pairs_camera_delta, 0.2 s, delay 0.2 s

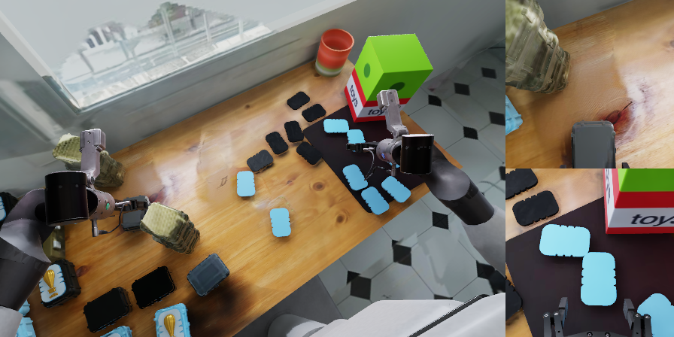R 330 -69 832, -5 -16 99, 100 -5 4, 71. L -320 104 703, -6 20 98, 98 -18 10, 70. Camera 772, 1 -43 -90

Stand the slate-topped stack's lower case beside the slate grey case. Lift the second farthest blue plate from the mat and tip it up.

R: position x=+4 y=-5 z=+33 rotation rx=+0.1 ry=+0.2 rz=-0.7 | L: position x=-1 y=+10 z=+33 rotation rx=-0.3 ry=+0.0 rz=+0.0 grip=+1
